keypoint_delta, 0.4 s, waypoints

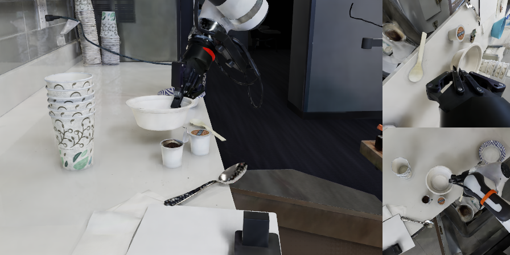R -33 245 885, -38 77 -50, -47 -63 -61, 7. Camera 324, 0 32 95, 100 0 0

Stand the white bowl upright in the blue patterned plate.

R532480642486501516485508525
